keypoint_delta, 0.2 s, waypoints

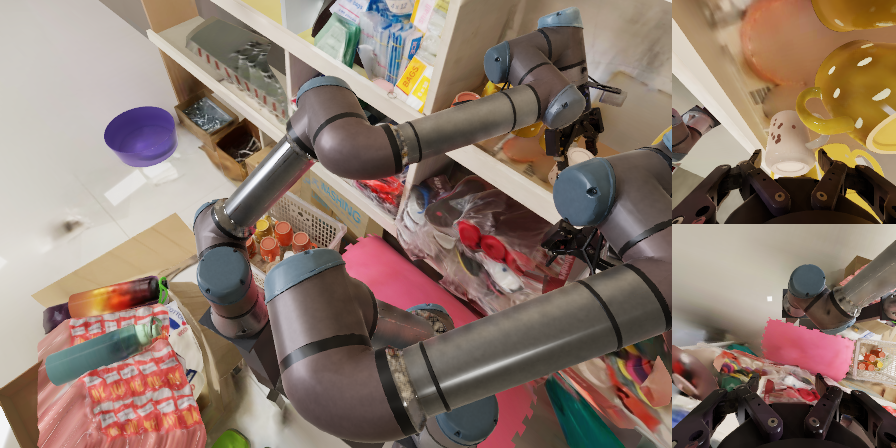R 420 646 339, -1 100 0, -88 0 48, 88. L 545 684 634, 32 77 -55, 86 1 51, 88. Camera 1723, 0 82 57, 100 0 0

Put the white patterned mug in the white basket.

R500500501500500498500501498 L500499501500499498499500499
